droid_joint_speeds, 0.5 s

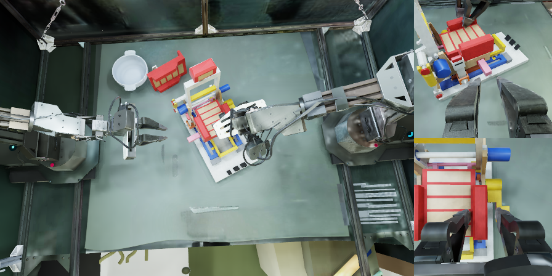R joints 3 9 14 -26 64 -98, 60 -62 121, 38 12 -92, 39 -92 4, 33. L joints 1 -26 70 -1 -20 1, 9 138 140, 1 -91 -42, -100 -2 0, 20. Camera -204 20 861, 26 -1 -97, -6 -100 -1

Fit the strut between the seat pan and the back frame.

[0.47, 0.18, 0.09, -0.64, 0.11, 0.83, 0.95, 0.00, 0.00, 0.00, 0.00, 0.00, 0.00, 0.68]
